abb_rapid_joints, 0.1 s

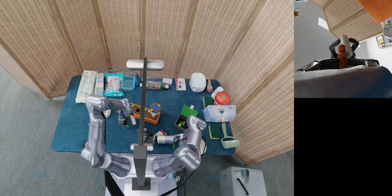R joints 60 -97 -16 -81 -106 55 -173, 281 22 128, 70 58 41, -7 63 -77, 14, tips -10 102 112, -23 124 133, -28 82 85, -45 82 78, -63 85 73. L joints -114 -61 9 -97 -125 42 23, 366 81 163, 47 -69 -56, 5 65 -76, 25, tips -5 93 119, 14 120 146, 16 84 79, 34 89 74, 51 88 66. Camera -188 -7 1331, 52 -1 -85, 2 -100 3
T_ROB_R: MoveAbsJ [59.7,-97.5,-15.8,-80.6,-106.0,55.1,-172.6], vmax, fine, tool0;
T_ROB_R: g_MoveTo 14.4;
T_ROB_R: Set_thumb [-9.7,102.1,112.2];
T_ROB_R: Set_index [-23.2,123.6,132.9];
T_ROB_R: Set_middle [-28.2,81.6,85.3];
T_ROB_R: Set_ring [-45.0,82.3,77.6];
T_ROB_R: Set_little [-63.1,85.0,72.5];
T_ROB_L: MoveAbsJ [-114.3,-61.1,9.2,-96.8,-125.2,42.1,23.1], vmax, fine, tool0;
T_ROB_L: g_MoveTo 25.3;
T_ROB_L: Set_thumb [-4.9,92.7,118.8];
T_ROB_L: Set_index [14.3,120.2,146.3];
T_ROB_L: Set_middle [16.2,84.1,79.1];
T_ROB_L: Set_ring [34.1,89.4,73.5];
T_ROB_L: Set_little [51.4,87.6,66.3];

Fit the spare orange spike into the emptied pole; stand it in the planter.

T_ROB_R: MoveAbsJ [62.0,-96.1,-15.1,-81.5,-105.9,51.4,-179.1], vmax, fine, tool0;
T_ROB_R: g_MoveTo 0.0;
T_ROB_R: Set_thumb [-9.7,102.1,112.3];
T_ROB_L: g_MoveTo 0.0;
T_ROB_L: Set_thumb [-4.8,92.4,119.3];
T_ROB_L: Set_index [14.3,119.5,146.1];
